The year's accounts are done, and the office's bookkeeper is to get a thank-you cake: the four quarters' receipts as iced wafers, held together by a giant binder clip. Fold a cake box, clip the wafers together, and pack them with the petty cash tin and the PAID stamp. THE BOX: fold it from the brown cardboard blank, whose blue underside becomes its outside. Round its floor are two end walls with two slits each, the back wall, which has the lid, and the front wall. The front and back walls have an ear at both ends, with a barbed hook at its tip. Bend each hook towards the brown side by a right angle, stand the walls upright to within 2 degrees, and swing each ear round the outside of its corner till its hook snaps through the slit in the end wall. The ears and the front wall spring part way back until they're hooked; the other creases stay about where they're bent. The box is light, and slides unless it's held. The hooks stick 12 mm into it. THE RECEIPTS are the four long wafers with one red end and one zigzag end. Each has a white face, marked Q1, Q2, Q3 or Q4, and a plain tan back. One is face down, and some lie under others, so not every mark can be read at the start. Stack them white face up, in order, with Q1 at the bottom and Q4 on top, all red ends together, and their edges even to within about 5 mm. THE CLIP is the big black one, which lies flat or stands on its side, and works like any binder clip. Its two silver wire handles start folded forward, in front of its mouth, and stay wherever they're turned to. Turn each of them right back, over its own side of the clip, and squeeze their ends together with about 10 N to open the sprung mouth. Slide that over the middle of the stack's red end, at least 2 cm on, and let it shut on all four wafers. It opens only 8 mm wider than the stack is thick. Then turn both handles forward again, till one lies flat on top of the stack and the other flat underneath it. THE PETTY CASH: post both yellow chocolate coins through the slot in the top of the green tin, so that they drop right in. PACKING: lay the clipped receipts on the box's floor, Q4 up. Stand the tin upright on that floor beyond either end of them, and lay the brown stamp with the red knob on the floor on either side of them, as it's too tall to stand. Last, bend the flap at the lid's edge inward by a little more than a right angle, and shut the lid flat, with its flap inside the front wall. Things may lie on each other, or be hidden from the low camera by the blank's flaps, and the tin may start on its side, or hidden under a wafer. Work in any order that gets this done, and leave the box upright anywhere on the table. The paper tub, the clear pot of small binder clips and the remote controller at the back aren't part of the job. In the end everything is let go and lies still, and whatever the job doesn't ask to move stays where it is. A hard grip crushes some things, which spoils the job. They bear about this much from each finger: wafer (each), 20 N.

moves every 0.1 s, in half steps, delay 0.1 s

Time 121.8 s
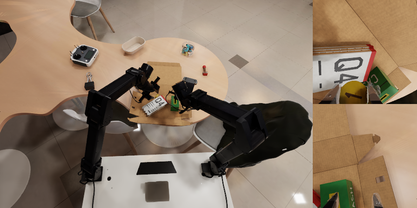C558 R541688385513570570596509473034 L503699390544589512558462572029

R509476511528476472495 L565474483468472476500
R509476511528476472494 L565474483468472474500
R507476511530474472500 L565474485468472474500
R507476511530474470495 L565476485468472474500
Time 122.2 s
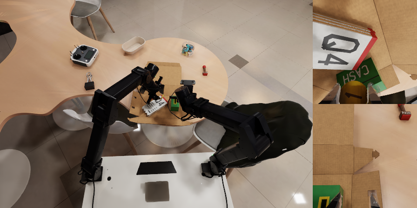C558 R543687386511557582599495490027 L512699388548587506539472588029

R507474511530474470500 L565478485468472474500
R509474511528476472500 L567480485468474474500
R507474509528476472500 L567480487468474474500
R503476508528472472495 L567480487468472474500
